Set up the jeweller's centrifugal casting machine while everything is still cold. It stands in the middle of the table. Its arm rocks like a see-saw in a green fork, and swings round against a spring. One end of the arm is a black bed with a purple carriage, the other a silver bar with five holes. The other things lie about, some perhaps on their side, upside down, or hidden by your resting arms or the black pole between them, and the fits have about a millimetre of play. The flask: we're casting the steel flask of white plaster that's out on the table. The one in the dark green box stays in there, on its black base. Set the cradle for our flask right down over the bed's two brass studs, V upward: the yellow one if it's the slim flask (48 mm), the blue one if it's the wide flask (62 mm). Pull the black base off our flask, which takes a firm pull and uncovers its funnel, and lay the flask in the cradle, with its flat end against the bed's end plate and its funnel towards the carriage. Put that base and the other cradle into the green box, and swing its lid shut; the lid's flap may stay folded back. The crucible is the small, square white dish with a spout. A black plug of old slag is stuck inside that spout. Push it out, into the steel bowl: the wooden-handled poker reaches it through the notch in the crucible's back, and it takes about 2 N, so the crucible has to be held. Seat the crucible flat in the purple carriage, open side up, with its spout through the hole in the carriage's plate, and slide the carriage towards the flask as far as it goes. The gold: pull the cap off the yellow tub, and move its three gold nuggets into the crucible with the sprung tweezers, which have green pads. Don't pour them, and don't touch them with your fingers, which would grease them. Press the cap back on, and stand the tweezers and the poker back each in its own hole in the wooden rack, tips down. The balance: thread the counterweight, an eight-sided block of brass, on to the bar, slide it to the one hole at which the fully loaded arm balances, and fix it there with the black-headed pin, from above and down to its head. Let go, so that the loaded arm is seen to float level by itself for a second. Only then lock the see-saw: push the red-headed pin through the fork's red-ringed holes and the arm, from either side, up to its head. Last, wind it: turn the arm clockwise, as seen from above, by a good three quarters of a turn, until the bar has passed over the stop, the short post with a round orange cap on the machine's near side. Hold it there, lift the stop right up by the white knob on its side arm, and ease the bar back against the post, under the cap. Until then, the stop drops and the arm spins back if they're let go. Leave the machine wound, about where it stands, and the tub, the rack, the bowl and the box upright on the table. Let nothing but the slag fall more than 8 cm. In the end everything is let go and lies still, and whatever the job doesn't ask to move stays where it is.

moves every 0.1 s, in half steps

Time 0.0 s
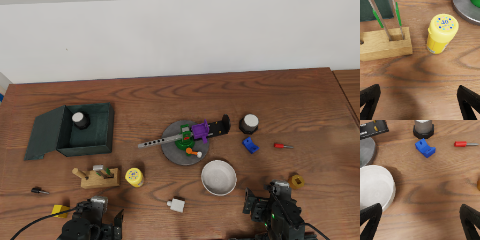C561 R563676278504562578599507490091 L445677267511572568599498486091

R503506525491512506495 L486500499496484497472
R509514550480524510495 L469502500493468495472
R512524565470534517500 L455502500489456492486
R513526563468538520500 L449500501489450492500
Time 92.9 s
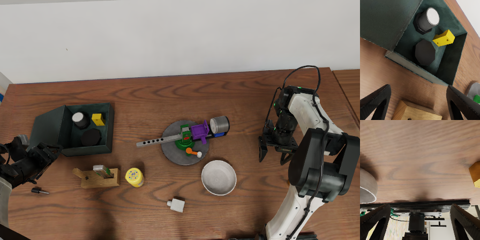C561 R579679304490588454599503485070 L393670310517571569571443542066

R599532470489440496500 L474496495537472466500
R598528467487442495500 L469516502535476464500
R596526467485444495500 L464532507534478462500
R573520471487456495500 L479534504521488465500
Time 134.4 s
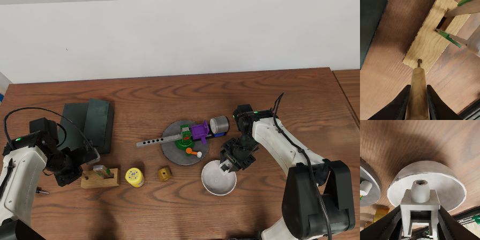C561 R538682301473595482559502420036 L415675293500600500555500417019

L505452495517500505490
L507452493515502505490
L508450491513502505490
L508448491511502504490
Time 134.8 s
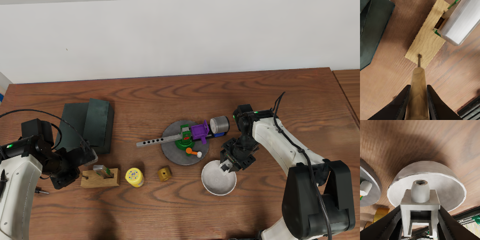C561 R538682301473595482559502420036 L416669291498600506555507417019

L507442495513502505490
L504434501515502505490
L521428520526498505490
L538426538534496504490
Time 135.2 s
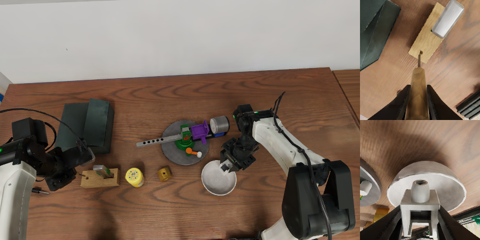C561 R538682301473595482560502420036 L417661291496599513554513417019

L538442534530494502490
L543444541533490500490
L548442546535488498490
L548444546535490498490
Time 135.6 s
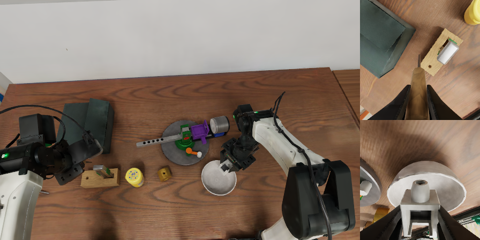C561 R538682301473595482560502420036 L424654298495596529555527421019

L554444539536488494490
L562444536536488491490
L556454527528488491490
R496500499 L562470516523490486490
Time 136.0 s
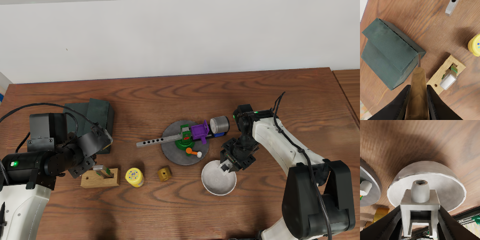C561 R538682301473595482560502420036 L434647304498589545557538427019

R494500497 L569480511523492484490
R493500497498498500490 L566486504519494483490
R487498492 L571496493514494480490
R484496489 L575504492513496476490
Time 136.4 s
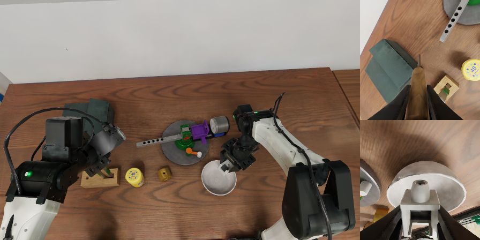C561 R538683301473594482560502420036 L446645306507583556560542431019

R478496486502500500490 L581508489513500474490
R480494488 L584508485511500472490
R485490493 L587510482509502471490
R488490500 L587510482509502471490
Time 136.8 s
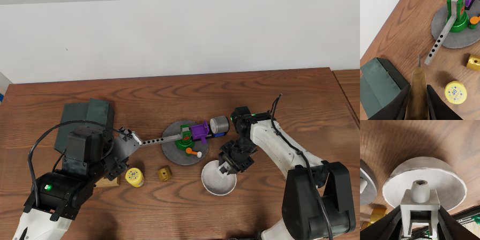C561 R537683300473595481560501420036 L461645305520576562562540432019

R490492500 L584514475506502469490
R490492498 L583518471504500466490
R490492498 L573518471502500470490
R492492499 L570520464498500467490
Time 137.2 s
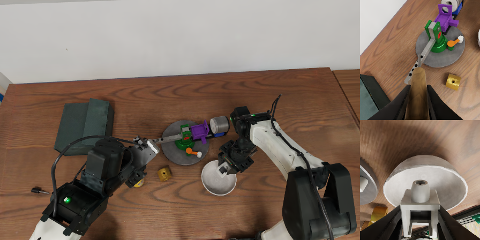C561 R536682299473595482560501420036 L475648302534568564564533431019

R494496501 L569524460496498467490
L563524459496498469490
L559526454492498468490
L556530450490498466490
